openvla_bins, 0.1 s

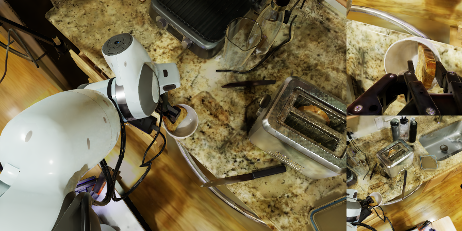R -15 4 960, 29 45 84, -77 -41 49, 34. Camera 1018, 0 -28 -96

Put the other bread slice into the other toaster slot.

128 128 128 128 128 128 92
